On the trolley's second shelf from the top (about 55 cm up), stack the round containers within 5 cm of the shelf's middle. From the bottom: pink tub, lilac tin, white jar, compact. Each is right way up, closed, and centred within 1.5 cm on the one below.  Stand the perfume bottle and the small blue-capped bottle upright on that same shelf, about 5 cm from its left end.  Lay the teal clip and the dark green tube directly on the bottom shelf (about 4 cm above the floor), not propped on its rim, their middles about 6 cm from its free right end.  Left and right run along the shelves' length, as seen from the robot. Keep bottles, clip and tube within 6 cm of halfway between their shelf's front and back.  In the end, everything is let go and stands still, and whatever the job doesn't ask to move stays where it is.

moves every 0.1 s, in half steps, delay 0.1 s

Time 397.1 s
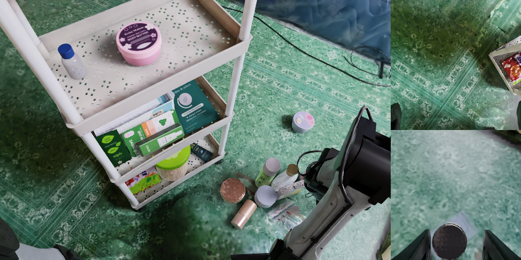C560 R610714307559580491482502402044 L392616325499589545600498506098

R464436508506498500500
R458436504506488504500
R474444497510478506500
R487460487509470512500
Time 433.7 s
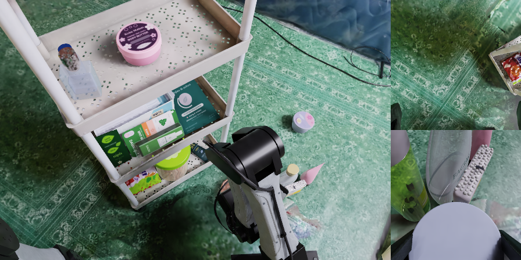C560 R560712313557561555572494431065 L392616325499589545600498506098

R494452504508504500500
R492446510510502500500
R487440517514502501500
R495434514512504499500
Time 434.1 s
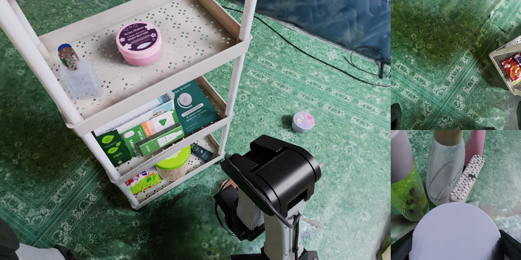C560 R560705311558562553572492431065 L392616325499589545600498506098

R501428514512506497500
R507418522512506495500
R513410529510506491500
R522392541511510489500
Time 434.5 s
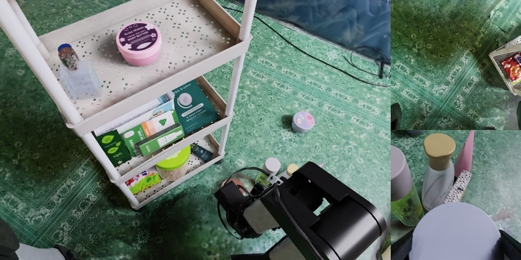C560 R562696310561560551570488430065 L392616325499589545600498506098

R530380552509514486500
R534394578506518492500
R537418598500518496500
R548452619494516500500
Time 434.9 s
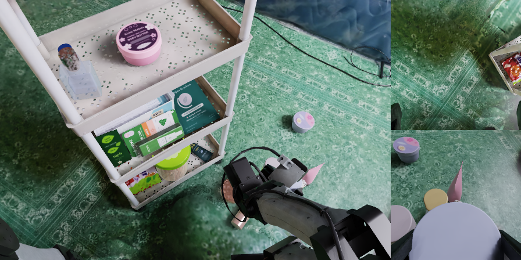C560 R567681317568557546562488422065 L392616325499589545600498506098

R555480635490512504500
R561506641490504508500
R563522641492500510500
R563534639494494510500
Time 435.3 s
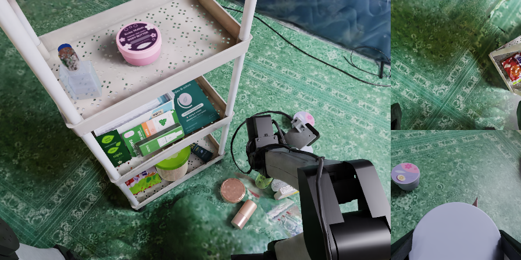C560 R578679339572558537552489415065 L392616325499589545600498506098

R563542639496490510500
R565548637500488510500
R567554637504486508500
R567560635506484508500
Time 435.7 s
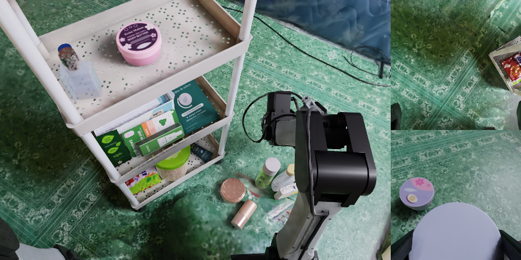C560 R589688360570561537553492415065 L392616325499589545600498506098

R568564631506482506500
R560564621508480506500
R555562611510480504500
R542560588508482504500
